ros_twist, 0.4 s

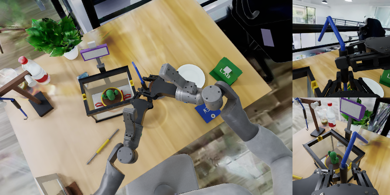R 466 39 287, 49 78 -38, 85 -53 0, 40. L 461 34 241, 90 -42 6, -43 -88 19, 16. Camera 177 83 1025, 31 -6 -95, -18 -98 0

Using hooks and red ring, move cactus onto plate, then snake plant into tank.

right_twist: {linear: {x: 0.000, y: 0.000, z: 0.000}, angular: {x: 0.00, y: 0.00, z: 0.00}}
right_gripper: {position: 0.000}
left_twist: {linear: {x: 0.000, y: 0.000, z: 0.000}, angular: {x: 0.00, y: 0.00, z: 0.00}}
left_gripper: {position: 0.000}
